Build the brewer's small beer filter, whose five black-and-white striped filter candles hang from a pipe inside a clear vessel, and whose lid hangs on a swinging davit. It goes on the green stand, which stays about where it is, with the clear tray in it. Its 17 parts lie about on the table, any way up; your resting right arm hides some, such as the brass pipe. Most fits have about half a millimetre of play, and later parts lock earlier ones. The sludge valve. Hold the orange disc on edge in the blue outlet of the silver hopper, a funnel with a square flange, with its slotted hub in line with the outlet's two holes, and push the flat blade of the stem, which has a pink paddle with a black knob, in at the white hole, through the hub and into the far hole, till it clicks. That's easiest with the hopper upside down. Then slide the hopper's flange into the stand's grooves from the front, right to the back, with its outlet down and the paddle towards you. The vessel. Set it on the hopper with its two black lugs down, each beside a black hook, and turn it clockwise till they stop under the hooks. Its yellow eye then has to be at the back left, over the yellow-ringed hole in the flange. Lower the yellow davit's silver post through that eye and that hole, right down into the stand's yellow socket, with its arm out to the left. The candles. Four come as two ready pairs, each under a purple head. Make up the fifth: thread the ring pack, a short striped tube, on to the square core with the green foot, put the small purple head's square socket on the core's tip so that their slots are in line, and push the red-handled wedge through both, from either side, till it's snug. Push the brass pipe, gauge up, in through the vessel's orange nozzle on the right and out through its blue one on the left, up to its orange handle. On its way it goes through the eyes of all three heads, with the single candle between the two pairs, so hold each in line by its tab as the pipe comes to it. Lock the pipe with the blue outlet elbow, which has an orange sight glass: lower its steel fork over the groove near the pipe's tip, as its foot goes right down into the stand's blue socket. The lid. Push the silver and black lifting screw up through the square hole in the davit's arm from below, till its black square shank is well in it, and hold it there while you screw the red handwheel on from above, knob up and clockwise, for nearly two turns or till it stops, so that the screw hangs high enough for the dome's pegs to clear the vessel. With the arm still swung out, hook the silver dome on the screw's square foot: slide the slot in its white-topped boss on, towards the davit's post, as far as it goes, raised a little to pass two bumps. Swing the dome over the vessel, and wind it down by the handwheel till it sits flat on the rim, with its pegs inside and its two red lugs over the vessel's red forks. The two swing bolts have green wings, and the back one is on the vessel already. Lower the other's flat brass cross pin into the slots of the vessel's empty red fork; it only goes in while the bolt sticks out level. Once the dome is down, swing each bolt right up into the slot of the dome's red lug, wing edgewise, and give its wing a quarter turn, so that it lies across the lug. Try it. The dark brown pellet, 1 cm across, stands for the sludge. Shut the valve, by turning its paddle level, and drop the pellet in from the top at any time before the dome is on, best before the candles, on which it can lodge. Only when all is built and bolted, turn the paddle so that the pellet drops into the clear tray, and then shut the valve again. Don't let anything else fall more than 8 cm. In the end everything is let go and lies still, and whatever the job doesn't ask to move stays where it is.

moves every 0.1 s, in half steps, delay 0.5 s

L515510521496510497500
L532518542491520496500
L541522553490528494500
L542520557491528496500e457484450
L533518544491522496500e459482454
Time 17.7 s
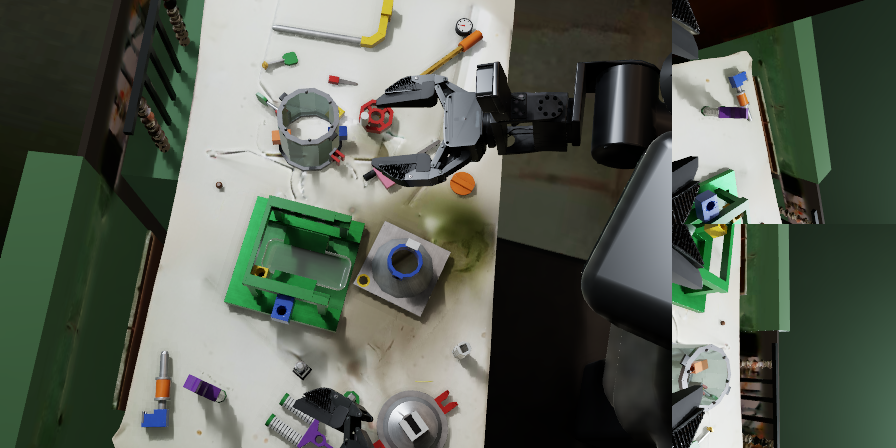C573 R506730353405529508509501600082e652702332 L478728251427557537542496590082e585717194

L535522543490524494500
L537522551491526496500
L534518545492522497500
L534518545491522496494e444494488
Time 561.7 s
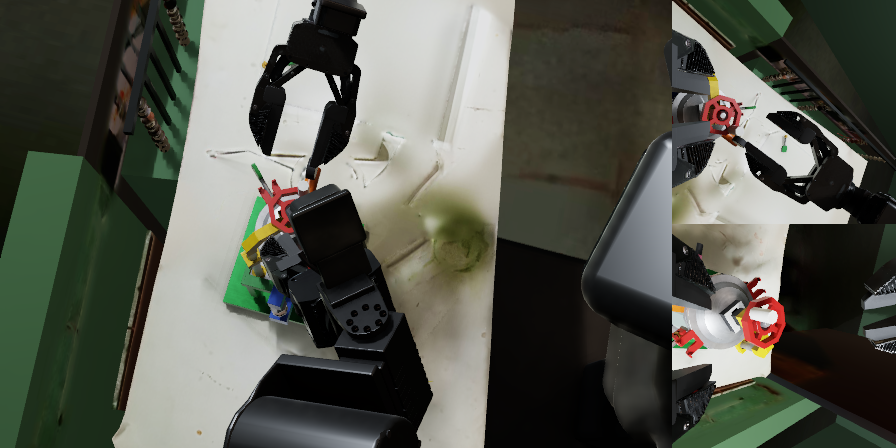C573 R483707332474557422404477515049e578645404 L489682302470571564590500543025e505642183

R470522520525474496494
R470522520525474496491
R469522518522478495493
R477514512513488498495
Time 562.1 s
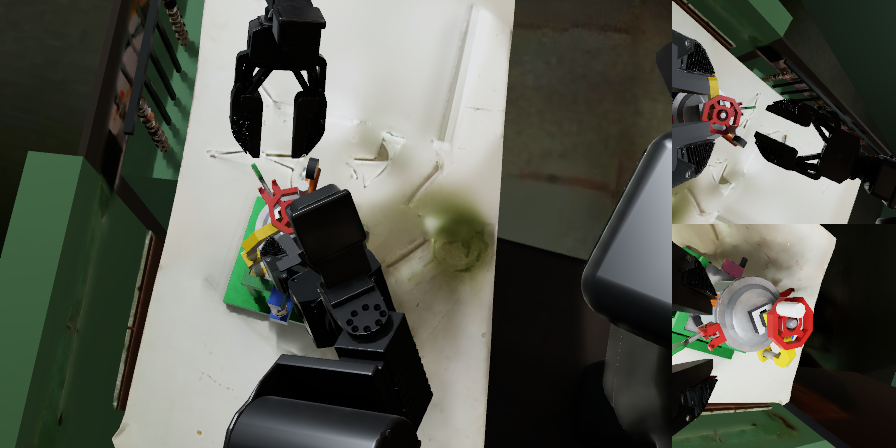C573 R479711335490570430402480493041e565643399 L489682302470571564590500543025e505642183

R480510510511490499494
R484512513514486497495
R480510506513486498500
R484508508509490500500
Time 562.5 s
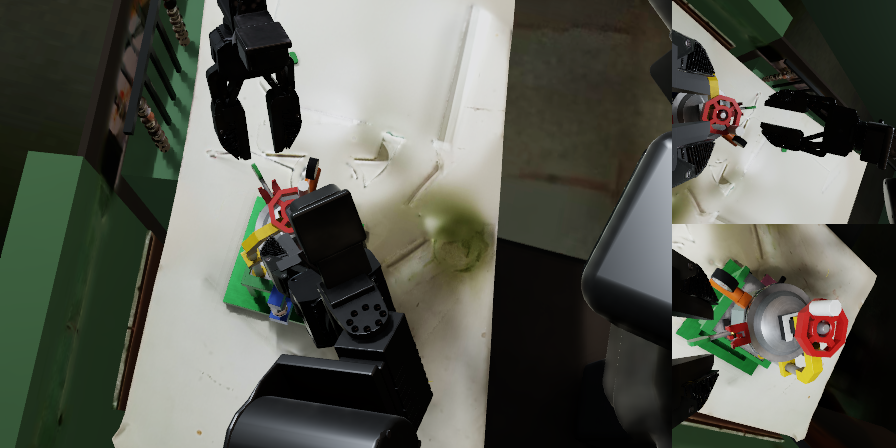C573 R474716338506582443406487470032e551642389 L489682302470571564590500543025e505642183

R486506507509492500500
R488506506508492498500
R487506505508492498500
R487508505509492500500
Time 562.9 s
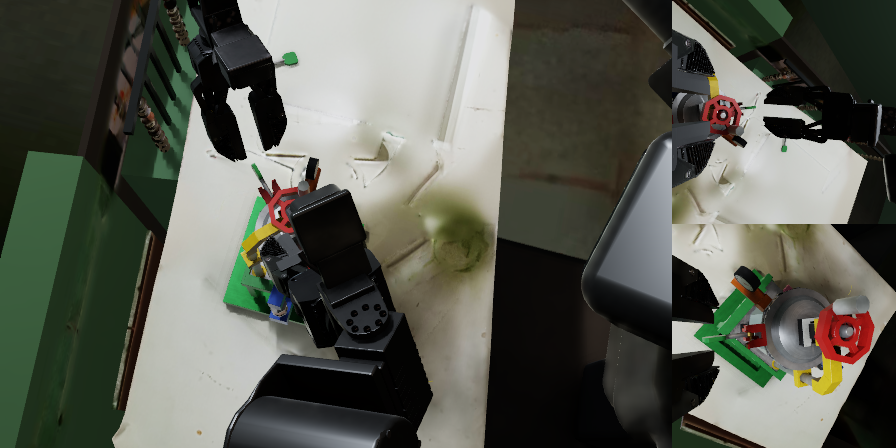C573 R471720341516588455410494457025e542644381 L489682302470571564590500543025e505642183

R489504501505496502500
R494500501
R495498503
R495498503
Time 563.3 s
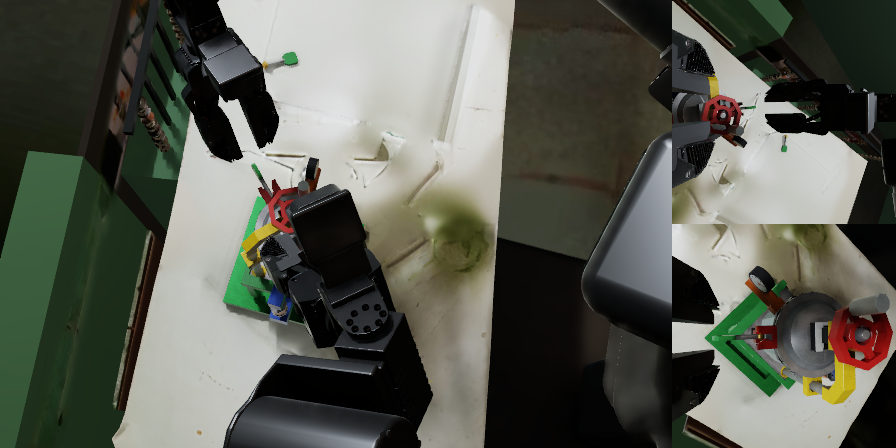C573 R469722342520590462413498450024e537647375 L489682302470571564590500543025e505642183

hold
hold
R498498496
R498498496
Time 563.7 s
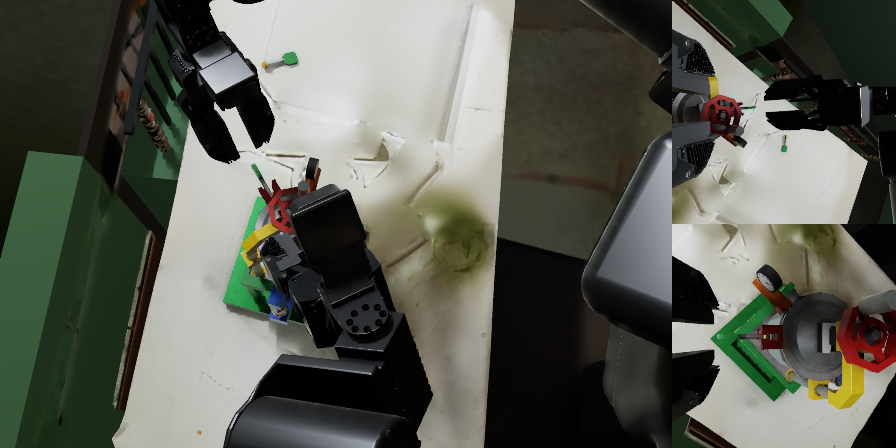C573 R468723343521591465415500448024e535648372 L489682302470571564590500543025e505642183

hold
R497498499
R497498499
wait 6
R502512495500500500495
R507522492500500500495
R512528492
R512526494
R511522495499500498495
R510520497499500498495
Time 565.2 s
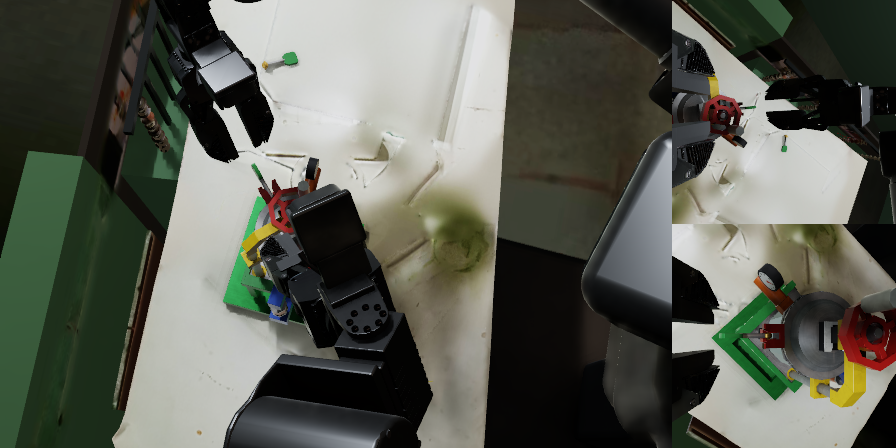C573 R468723343521591465415500448024e535648372 L489682302470571564590500543025e505642183

R508520498
R509520495
R509520495
R508514498
